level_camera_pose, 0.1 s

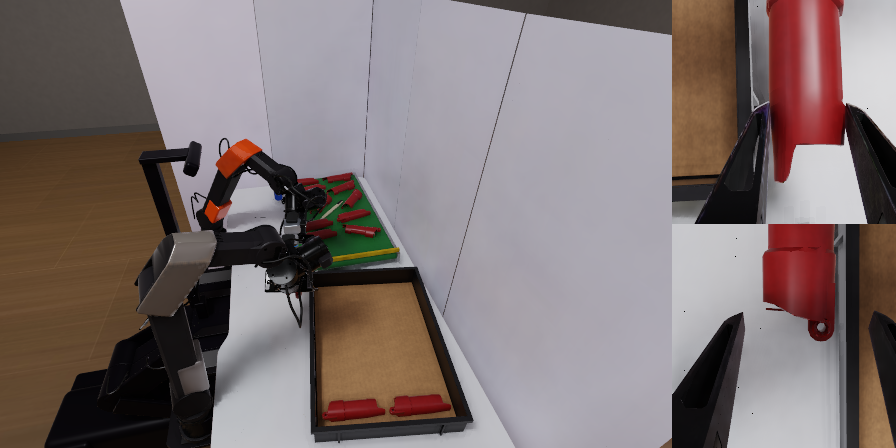R -105 632 604, -1 82 57, 100 0 2, 56. L -110 662 706, 3 68 -74, -100 1 -3, 35. Camera 781, 0 59 81, 100 0 0
R474658401499582557600500502056 L472665427503568426400501497035

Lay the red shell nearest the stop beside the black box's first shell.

R473659402498582557600500503057 L473665427503568426400501497000
